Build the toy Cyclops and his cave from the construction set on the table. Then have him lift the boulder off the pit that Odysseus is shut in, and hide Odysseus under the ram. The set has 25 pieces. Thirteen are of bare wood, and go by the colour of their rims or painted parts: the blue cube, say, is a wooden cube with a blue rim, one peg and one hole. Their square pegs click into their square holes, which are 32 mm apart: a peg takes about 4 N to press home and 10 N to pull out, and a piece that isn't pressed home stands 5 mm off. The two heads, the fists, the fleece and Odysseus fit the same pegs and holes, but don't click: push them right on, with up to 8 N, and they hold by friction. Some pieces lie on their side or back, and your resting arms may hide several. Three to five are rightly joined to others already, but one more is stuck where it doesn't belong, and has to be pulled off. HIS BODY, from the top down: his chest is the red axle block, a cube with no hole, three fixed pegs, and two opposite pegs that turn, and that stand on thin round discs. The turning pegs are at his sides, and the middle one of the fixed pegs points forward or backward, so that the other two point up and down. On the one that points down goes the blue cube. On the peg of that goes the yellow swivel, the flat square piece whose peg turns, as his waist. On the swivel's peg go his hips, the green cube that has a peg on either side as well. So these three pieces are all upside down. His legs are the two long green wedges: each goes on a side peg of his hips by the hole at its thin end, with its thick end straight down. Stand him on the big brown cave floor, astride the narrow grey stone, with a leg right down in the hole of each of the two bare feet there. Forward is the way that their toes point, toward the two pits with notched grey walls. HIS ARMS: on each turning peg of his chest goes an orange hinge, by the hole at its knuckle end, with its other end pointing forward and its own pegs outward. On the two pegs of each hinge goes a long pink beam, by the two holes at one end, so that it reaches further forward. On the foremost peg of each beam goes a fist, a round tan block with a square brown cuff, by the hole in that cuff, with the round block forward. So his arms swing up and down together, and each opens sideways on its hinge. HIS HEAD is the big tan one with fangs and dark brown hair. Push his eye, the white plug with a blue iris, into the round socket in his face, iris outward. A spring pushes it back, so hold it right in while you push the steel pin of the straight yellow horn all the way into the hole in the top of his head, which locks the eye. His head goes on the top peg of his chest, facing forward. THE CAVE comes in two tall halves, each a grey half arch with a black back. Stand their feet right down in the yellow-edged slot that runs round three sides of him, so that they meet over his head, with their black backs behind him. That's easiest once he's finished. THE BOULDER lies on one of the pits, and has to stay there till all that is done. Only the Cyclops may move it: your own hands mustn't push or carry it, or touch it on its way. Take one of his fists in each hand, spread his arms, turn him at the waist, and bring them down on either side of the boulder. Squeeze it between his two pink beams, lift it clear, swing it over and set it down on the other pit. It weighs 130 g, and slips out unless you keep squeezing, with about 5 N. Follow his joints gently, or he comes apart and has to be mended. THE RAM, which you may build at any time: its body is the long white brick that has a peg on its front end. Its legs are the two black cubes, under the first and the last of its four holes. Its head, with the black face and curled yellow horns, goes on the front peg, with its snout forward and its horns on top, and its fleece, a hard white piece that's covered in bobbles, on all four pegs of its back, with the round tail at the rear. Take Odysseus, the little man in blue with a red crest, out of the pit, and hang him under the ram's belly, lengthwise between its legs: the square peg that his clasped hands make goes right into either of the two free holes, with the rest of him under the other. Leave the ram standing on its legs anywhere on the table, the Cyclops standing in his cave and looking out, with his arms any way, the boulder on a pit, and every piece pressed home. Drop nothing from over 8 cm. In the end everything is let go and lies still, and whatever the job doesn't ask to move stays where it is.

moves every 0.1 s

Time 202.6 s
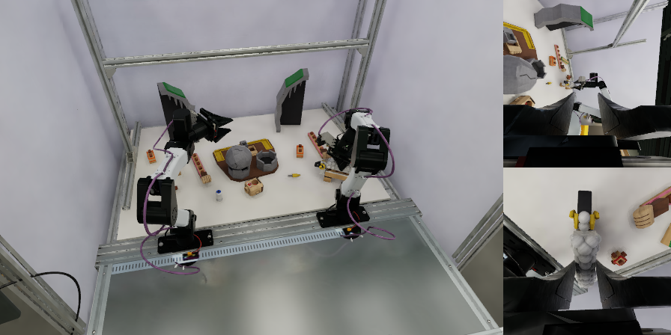C543 R593726491474596511534498594038 L480670492566506575518402492047

hold
hold
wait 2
R499500500500501501490
R499500499
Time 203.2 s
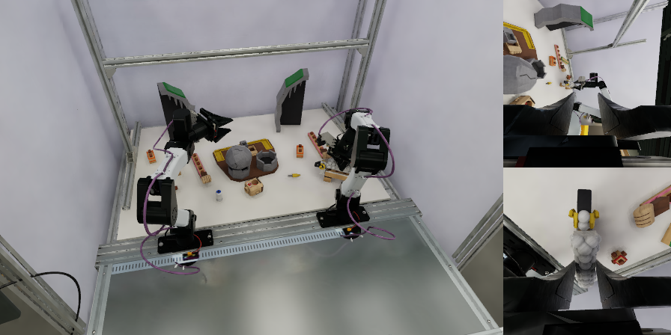C543 R593726491475596511534498594038 L480670492566506575518402492047

hold
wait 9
R499503500498500502490
R499506499496500502490
R499509499495500502490
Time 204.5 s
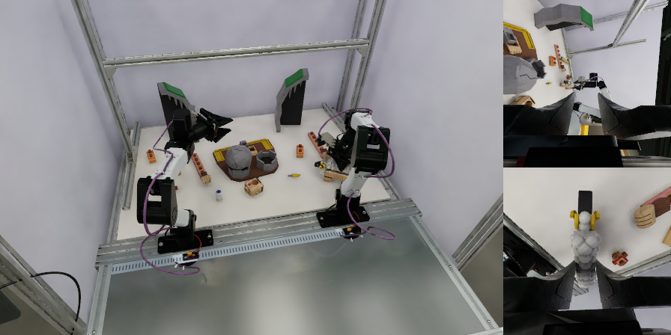C543 R592727491474596510534500594038 L480670492566506575518402492047

R499512498493500501490
R499512498493500502490
R499512498492500502490
R499510498494500502490
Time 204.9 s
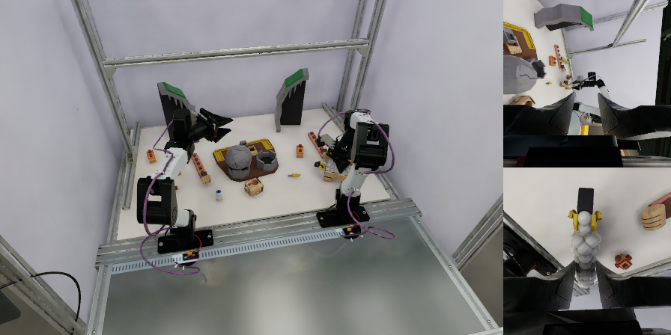C543 R592729491473596505534505594038 L480670492566506575518402492047

R499507498496500501490
R499505498497500501490
R500505498497500501490
R500505498497500501490
R499505498497500501490
R499505498497500501490
R499505498497500501490
R500505498497500501490
R500505498497500501490
R499505498497500501490
R499504498497500501490
R500504498497500501490
R499508494497501500490
R498512490498502500490
R498516486499503499490
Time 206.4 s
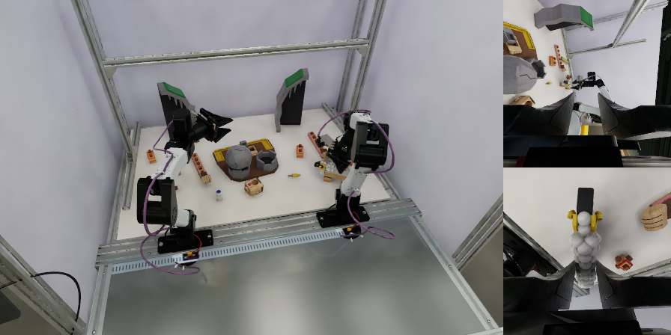C543 R592730491473596505534505594038 L480670492566506575518402492047

R498519482499504499490
R498519482496504499490
R499517482492503500490
R499518484490503500490
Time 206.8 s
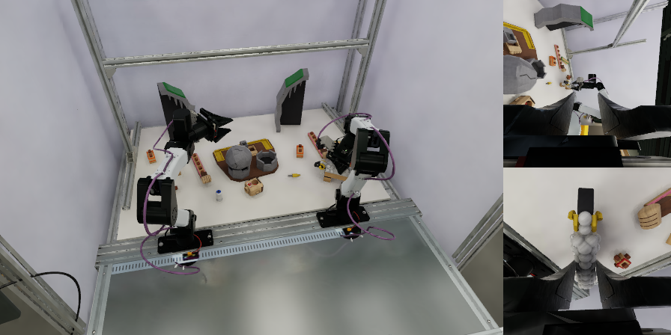C543 R592730490474596513535497593038 L480670492566506575518402492047

R500518484489503500490
R500513488492503500490
R501509492494503500490
R501505497497503500490
R501501502499503499490
hold
R501501500499503500490
hold
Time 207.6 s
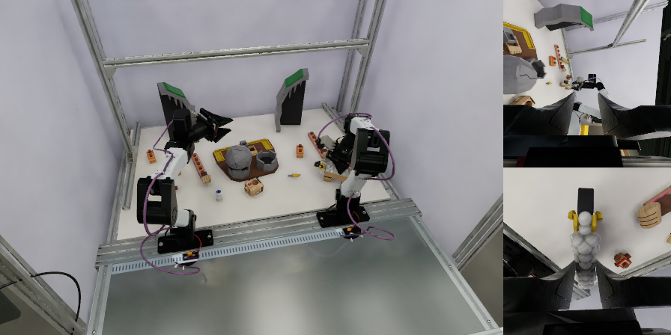C543 R592730490474596513537497593038 L480670492566506575518402492047

hold
hold
R500501500499501499518
R500501500499501499518
R501501500499500499517
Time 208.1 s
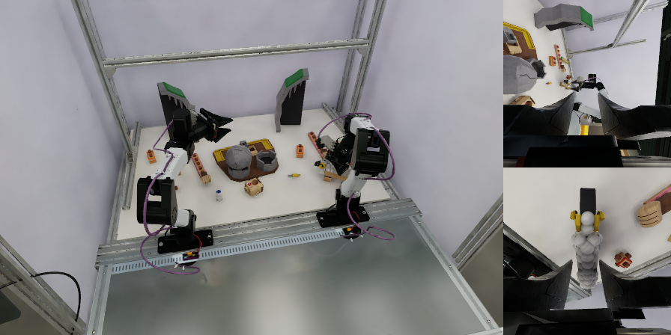C543 R592730490474596514538497592053 L480670492566506575518402492047

hold
hold
hold
hold
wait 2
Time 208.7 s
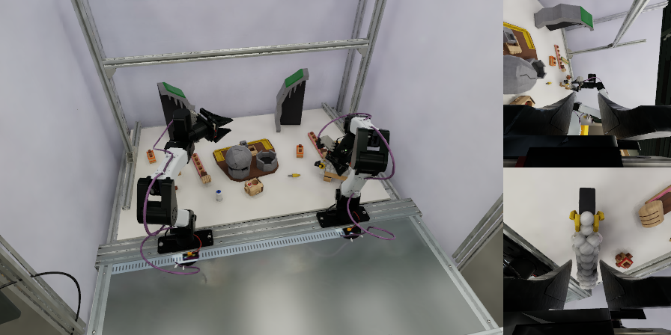C543 R592730490474596513539498592055 L480670492566506575518402492047

hold
hold
L494513507499497506513
L487526513498494513513
L486529514498493514510
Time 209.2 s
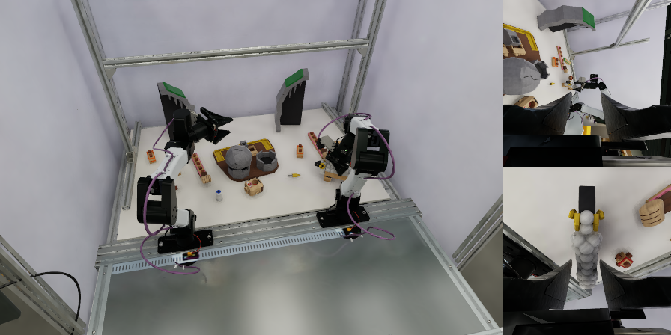C543 R592730490475596513539498592055 L479673493565509576523403492059

L481537516496491518500
L478540516495491520500
L480535513496492518500
L477538512494493520500
